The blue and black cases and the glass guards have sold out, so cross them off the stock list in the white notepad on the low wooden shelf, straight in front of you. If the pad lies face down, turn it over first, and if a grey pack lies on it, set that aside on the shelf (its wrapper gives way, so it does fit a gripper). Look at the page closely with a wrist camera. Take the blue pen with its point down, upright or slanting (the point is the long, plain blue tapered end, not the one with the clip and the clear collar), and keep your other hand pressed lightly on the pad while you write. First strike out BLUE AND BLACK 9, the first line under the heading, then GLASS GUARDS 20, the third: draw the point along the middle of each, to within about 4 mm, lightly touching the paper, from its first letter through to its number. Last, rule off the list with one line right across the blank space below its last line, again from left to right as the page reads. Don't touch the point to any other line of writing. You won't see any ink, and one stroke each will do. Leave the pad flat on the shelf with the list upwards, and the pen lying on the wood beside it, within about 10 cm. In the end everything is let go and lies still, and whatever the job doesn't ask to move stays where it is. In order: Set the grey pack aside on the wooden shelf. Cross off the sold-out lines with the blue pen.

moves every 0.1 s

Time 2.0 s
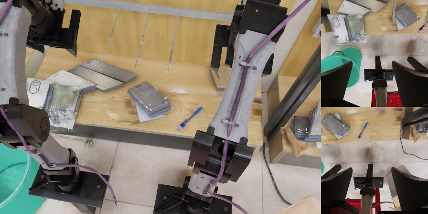C558 R549647365507589545599501483087 L433647384506589544599500486087

R491512503502495500500
R482524505503489500500
R475529505505485500500
R471526502508483500500
R470524500509483501500
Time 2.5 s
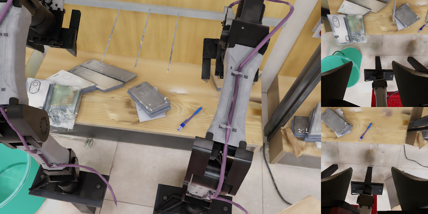C558 R543660368502588548600501495087 L433647384506589544599500486087

R469526499509483501500
R476516500507487501500
R476517499507487502500
R475519502509487502500
R471526500510485502500
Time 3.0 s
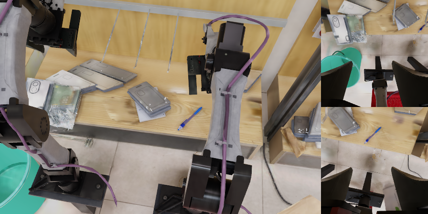C558 R535672368493584554599502510087 L433647384506589544599500486087

R469528500510484502500
R470528500510484503500
R470527500509484503500
R470527501509484502500
R470528502509484502500
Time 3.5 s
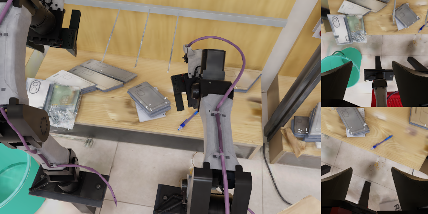C558 R526686369483578560597502525087 L433647384506589544599500486087

R471528503509484502500
R471529503508484501500
R471529503507484501500
R472531503506484500500
R479524501503488500500
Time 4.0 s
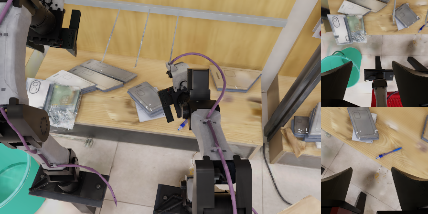C558 R515701372471571564590498543087 L433647384506589544599500486087

R478525501502488500500
R476526506504487500500
R472533506504485500500
R478527501502487500500
R478523507503488501500
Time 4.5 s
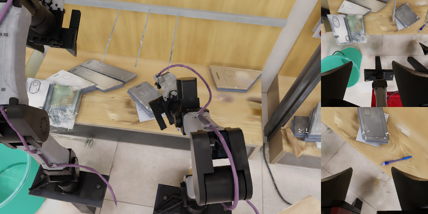C558 R508714374463569563584496554087 L433647384506589544599500486087

R476520517506488503500
R472525520505487504500
R479520508502489503500
R482513514503491504500
R482506528507493507500
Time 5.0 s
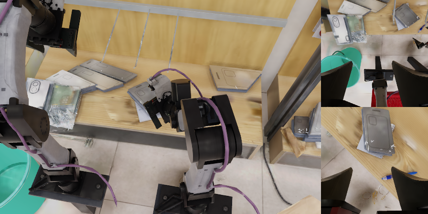C558 R501723382455563563578495562087 L433647384506589544599500486087

R481508535507493508500
R483501534506494508500
R486496534507494508500
R489495532507495509500
R492496530506496508500
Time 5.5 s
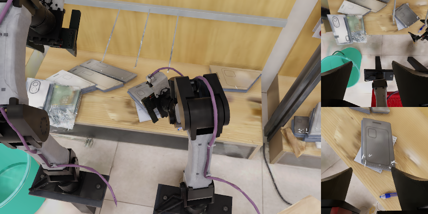C558 R497729392447557563575497566087 L433647384506589544599500486087

R493497525505497508500
R493494523505497507500
R494494520504497506500
R496493519504498506500
R496492520505498505500
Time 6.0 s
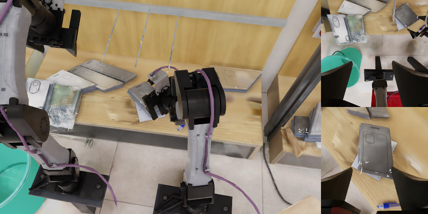C558 R496731396443553563574499568087 L433647384506589544599500486087

R496493520505498505500
R496493520505498505500
R497492517504499505500
R498491513503499504500
R498490512503499503500
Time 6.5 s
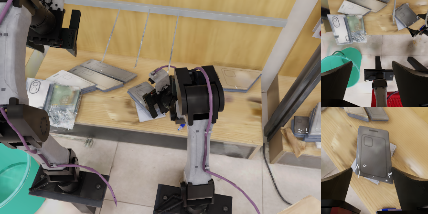C558 R495732398441551563573500568087 L433647384506589544599500486087

R498489512504499503500
R498490512504499503500
R498490512503499503500
R499491512503499503500
R499491512503500502500
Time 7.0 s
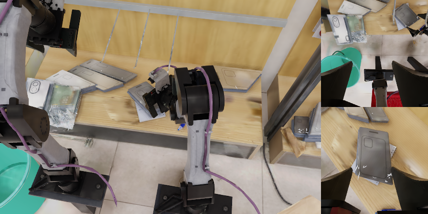C558 R495731399441550563573500569087 L433647384506589544599500486087

R499491511503500502500
R499491511503500502500
R499492511503500502500
R499491511503500502500
R499491511503500502500
R499492511503500502500
R499492511503500502500
R499492511503500502500
R499492511503499502500
R499491511503500502500
R499492509503500502500
R499493507
R499494507
